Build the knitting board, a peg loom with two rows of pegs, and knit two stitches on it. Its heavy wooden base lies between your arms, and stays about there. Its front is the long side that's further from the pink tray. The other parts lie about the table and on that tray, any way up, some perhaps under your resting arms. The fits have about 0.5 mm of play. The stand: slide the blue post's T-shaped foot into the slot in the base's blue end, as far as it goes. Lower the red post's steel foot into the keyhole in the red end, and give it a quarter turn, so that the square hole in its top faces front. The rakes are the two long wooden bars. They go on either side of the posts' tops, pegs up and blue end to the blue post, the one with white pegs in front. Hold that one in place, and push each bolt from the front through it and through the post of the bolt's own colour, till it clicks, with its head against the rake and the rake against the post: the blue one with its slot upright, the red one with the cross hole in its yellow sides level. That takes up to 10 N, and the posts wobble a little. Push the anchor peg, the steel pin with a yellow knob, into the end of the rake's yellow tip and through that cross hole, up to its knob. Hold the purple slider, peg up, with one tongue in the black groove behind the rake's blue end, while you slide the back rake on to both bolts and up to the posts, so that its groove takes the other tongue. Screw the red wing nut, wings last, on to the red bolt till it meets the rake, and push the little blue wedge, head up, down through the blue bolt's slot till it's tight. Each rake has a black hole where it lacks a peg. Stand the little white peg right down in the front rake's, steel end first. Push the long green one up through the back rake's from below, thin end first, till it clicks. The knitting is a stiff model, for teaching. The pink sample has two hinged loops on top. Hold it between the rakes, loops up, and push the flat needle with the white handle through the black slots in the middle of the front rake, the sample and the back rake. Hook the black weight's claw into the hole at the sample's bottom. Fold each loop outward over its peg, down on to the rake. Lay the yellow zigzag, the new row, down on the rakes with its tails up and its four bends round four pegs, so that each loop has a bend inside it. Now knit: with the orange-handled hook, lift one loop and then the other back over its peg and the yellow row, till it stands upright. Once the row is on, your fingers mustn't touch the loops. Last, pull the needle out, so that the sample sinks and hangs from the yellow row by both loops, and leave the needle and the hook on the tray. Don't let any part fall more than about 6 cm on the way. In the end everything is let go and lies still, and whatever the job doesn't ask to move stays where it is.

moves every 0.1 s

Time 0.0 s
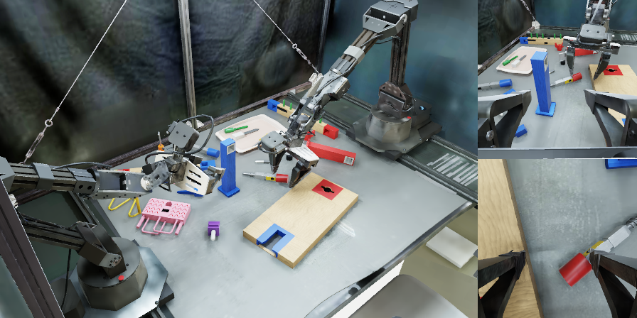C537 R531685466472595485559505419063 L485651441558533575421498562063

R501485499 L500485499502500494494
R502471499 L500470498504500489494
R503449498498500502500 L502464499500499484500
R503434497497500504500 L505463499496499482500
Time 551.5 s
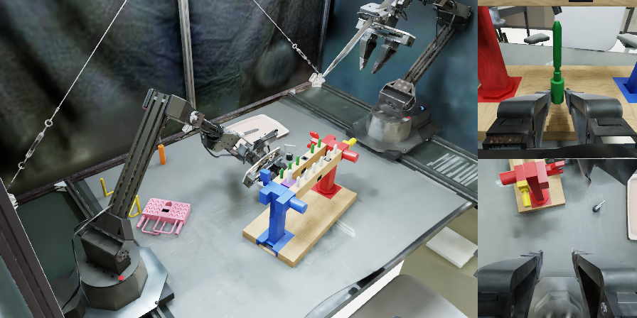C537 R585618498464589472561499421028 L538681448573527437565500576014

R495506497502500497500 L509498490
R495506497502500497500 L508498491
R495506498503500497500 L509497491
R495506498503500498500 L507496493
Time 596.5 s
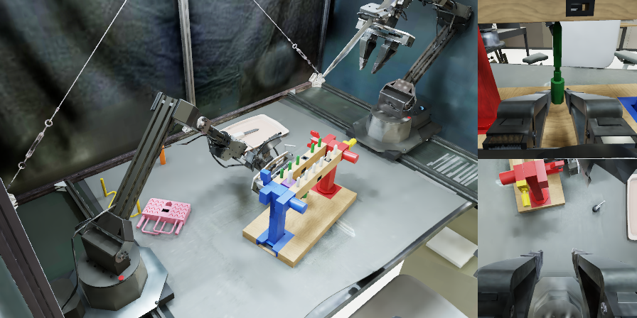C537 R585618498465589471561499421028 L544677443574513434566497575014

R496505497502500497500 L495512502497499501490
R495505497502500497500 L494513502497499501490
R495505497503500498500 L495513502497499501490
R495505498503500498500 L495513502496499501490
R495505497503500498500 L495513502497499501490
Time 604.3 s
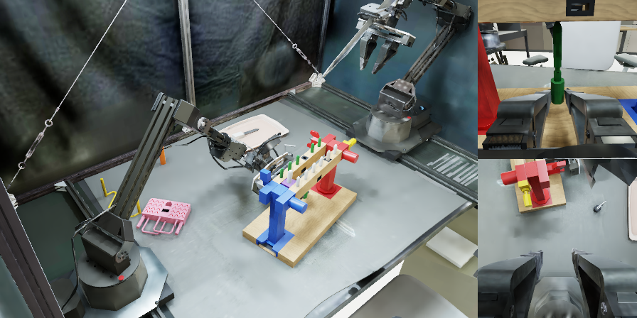C537 R586618498465589471562499421028 L544677442575510434566498575014

R495505498503500498500 L500500500
R495506498503500498500
R495505497502500497500
R496505497502500497500
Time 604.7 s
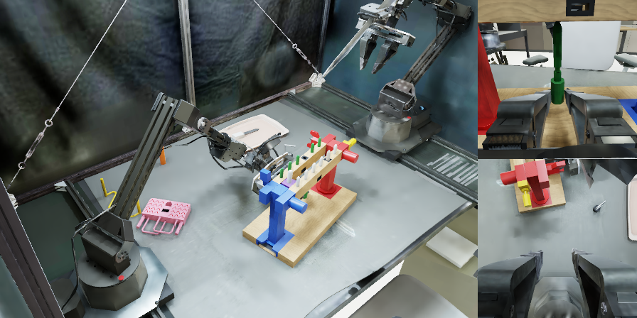C537 R585618498465589471562499421028 L544677442575510434566498575014

R495505498503500497500
R495505498503500498500
R495505497503500498500
R495505497502500498500
R495505497502500497500
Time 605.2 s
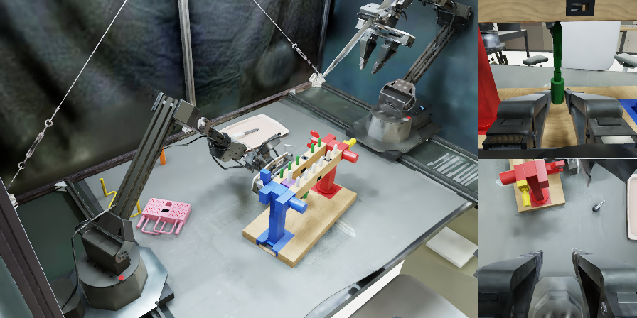C537 R586618498465589471561499421028 L544677442575510434566498575014

R495505497502500498500
R495505498503500498500
R495505497503500498500
R496505497502500497500
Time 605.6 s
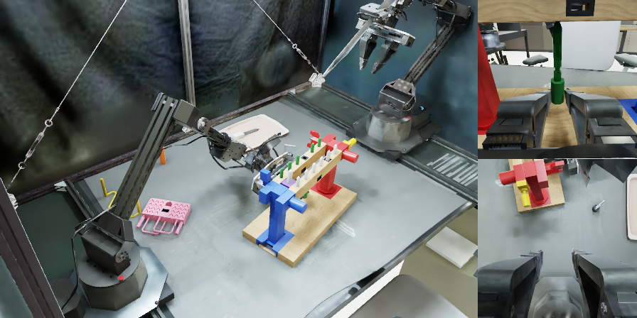C537 R585618498464589472561499421028 L544677442575510434566498575014

R496505497502500497500
R495505497502500498500
R495505497502500498500
R495505498503500498500
R495505498503500498500 L500503500
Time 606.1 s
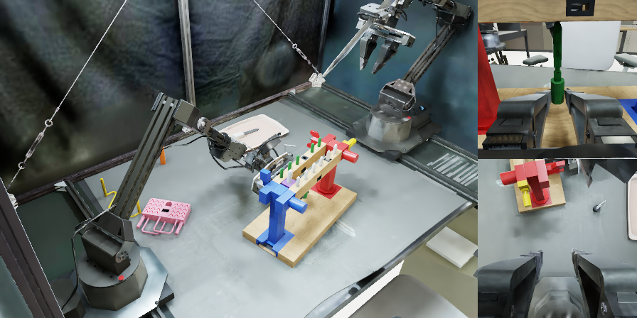C537 R585618498464589472561499421028 L544677442575510434566498575014

R495505498502500498500 L500506500
R495505497502500497500 L500509500
R495505497502500497500 L500508500
R495505497503500498500 L500508500
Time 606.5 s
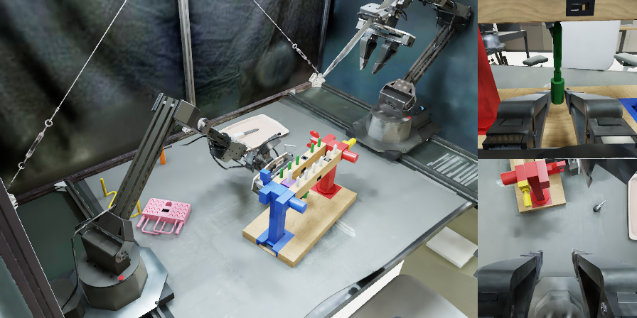C537 R585618498465589471561499421028 L545677443575510434566497575014

R495505498503500498500 L500508500
R495505497502499497500 L500507500
R495505497502499497500 L499508500
R495505498502500497500 L499508500
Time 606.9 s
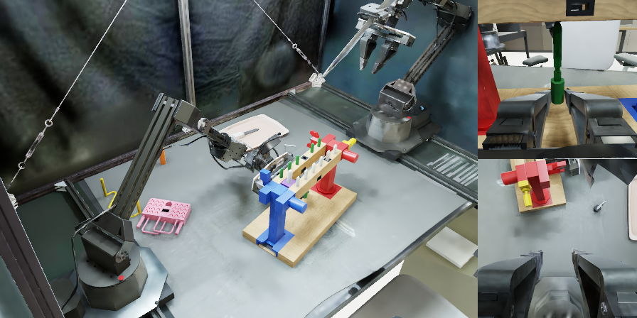C537 R586618498465589471562499421028 L545677443575510434566497575014

R495505498503500498500 L499508500
R495505498503500498500 L499508500
R495505497503500498500 L499508500
R495505497502500497500 L499508499
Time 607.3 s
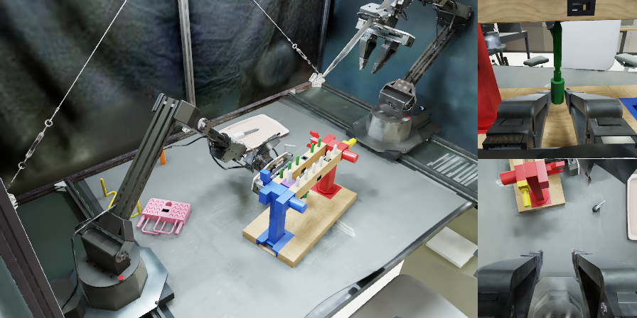C537 R585618498465589471561499421028 L544678443575509435566497575014

R496505497502500497500 L500507498
R495505497502500498500 L501506496
R495505498503500498500 L501507495
R495505497503500497500 L501506495
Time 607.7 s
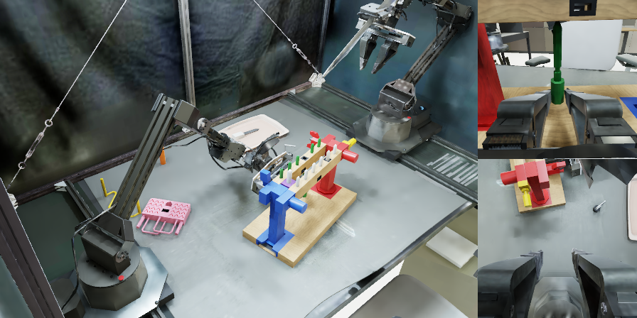C537 R585618498465589471562499421028 L544678444576509435565497576014

R495505497502500497500 L501507495
R495505497502500498500 L501506495
R495505497502500498500 L501507495
R495505497503500498500 L500506495
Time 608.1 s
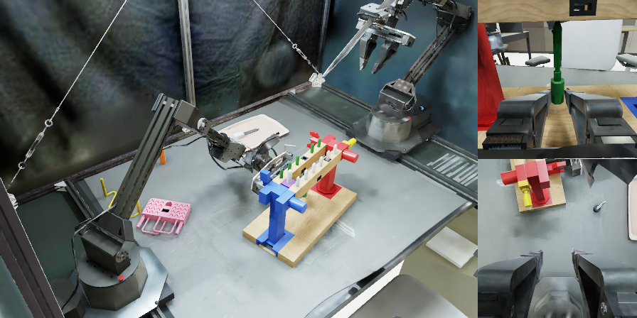C537 R585618498465589471562499421028 L544678444576509435565497576014

R495505498502500498500 L501506495
R495505498502500497500 L500506496
R495505497502500497500 L501505495
R495505498503500498500 L501505495
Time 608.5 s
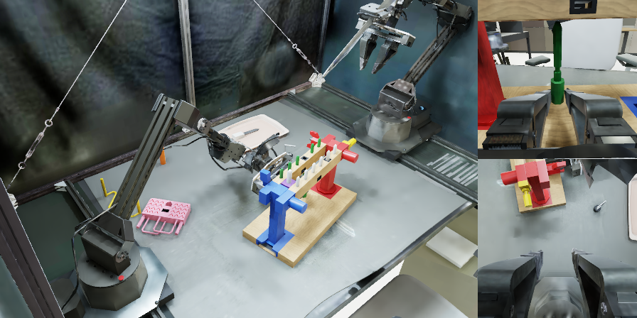C537 R585618498465589471562499421028 L544678444576509435565497576014

R495505497503500498500 L501505495
R495505497502500498500 L501505495
R496505497502500497500 L500505495
R495505497502500497500 L501505495
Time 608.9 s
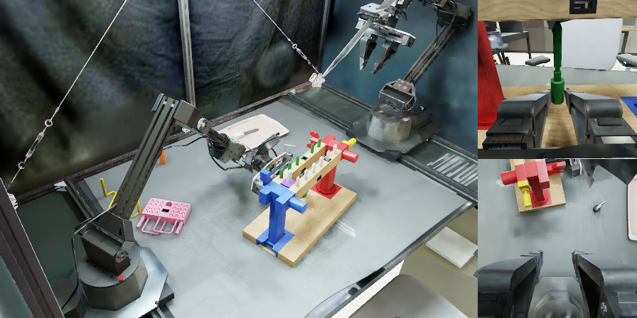C537 R586618498465589471562499421028 L544678444576509435565497576014

R495505497502500497500 L500505496
R495505498503500498500 L501504496
R495505498503500498500 L501505495
R495505498503500498500 L501505495
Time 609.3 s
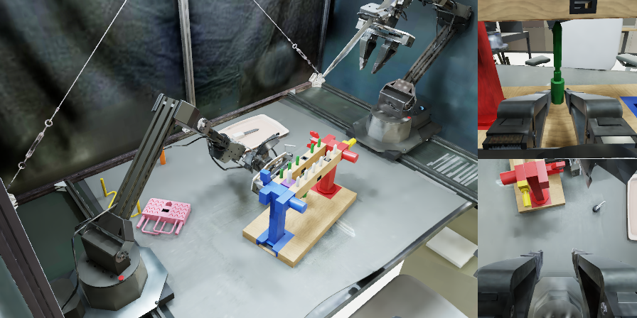C537 R585618498464589471561499421028 L544678444576509435565497576014

R495505497502500497500 L500505495
R495505497502500497500 L500505495
R495505497502500497500 L501505495
R495505498503500498500 L501505495
